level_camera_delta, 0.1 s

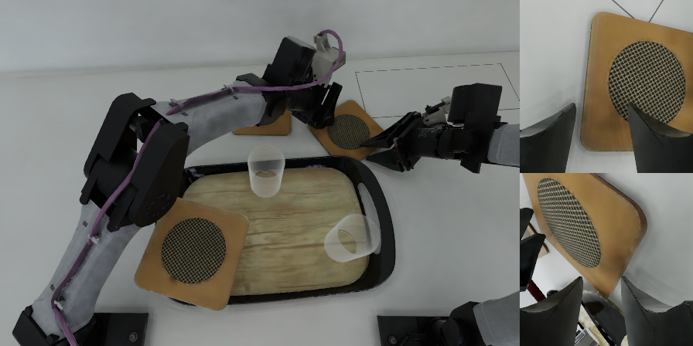R 248 552 299, -49 72 48, 50 69 -52, 37. L 150 550 393, 75 57 34, 58 -30 -76, 51. Camera 576, -1 92 40, 100 1 0

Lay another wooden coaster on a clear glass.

R509500514502496496501 L507502481493503499501
